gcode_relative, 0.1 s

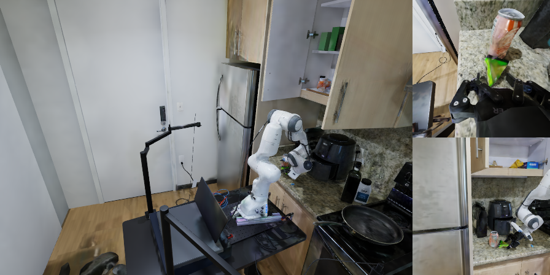R 433 193 18, 24 73 -64, 95 -32 1, 76. Camera -820 -911 1013, 38 83 -41, 91 -41 0

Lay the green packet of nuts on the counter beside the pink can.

G91 G1 X-1.1 Y-4.8 Z8.8 A0.1 B-0.2 C0.1 S75.3
